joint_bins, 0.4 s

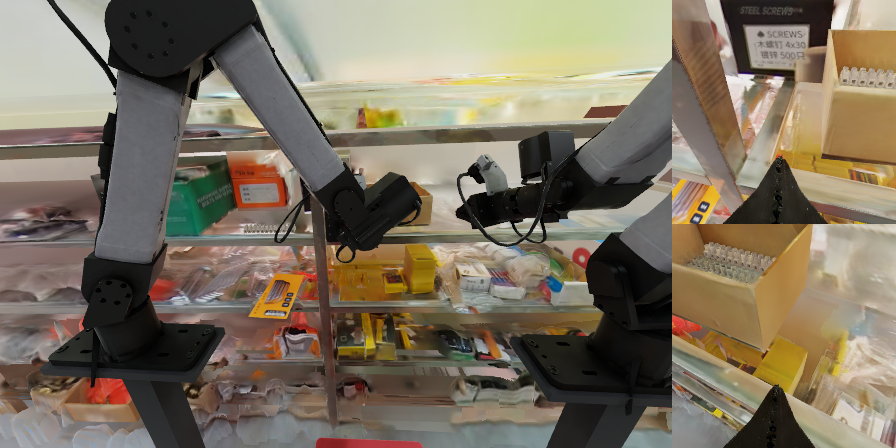R joints 4 71 13 31 -22 -10, 315 -226 398, 80 42 -42, 47 -88 0, 0. L joints -67 113 55 1 -74 -55, 294 35 395, 94 24 -24, 24 -97 -2, 0. Camera -245 1 598, 93 9 -37, 8 -100 -4

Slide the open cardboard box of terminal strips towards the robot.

131 159 131 183 130 138 0 137 132 127 159 134 155 0
